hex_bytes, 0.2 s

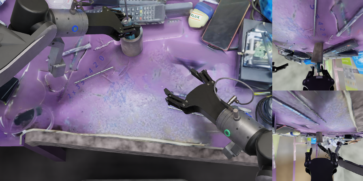R 111 717 243, -53 50 69, -80 0 -60, 69. L -6 728 399, 75 57 33, -50 17 85, 30. Camera 851, 1 95 30, 100 -1 0

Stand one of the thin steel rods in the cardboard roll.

8008008008008008000027FF8057FF8067F180187D
